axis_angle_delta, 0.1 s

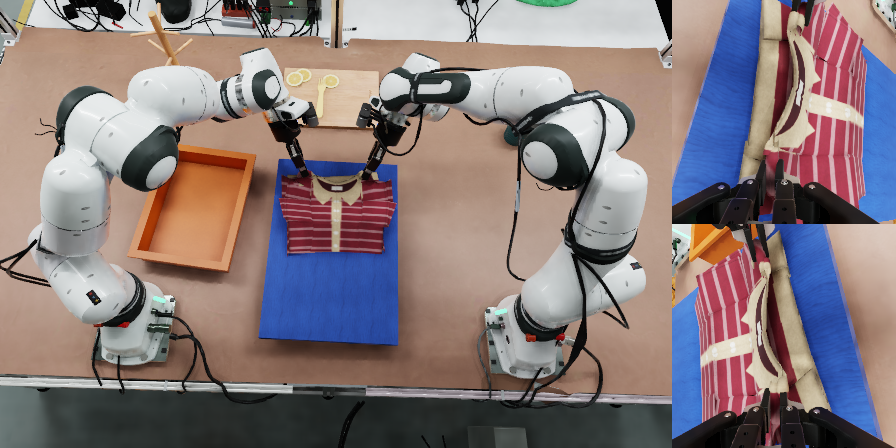R 382 -91 125, -52 37 -77, 80 -13 -59, 12. L 384 88 122, -51 -36 -78, -79 -16 59, 12. Camera -276 0 1282, 40 -1 -92, 3 -100 2

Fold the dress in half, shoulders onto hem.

right position: -0.1 0.0 0.1; rotation: -0.08 0.24 -0.97 0.1; gripper: 3.1
left position: 0.3 -0.9 0.3; rotation: -0.99 -0.13 0.02 1.7; gripper: 3.1
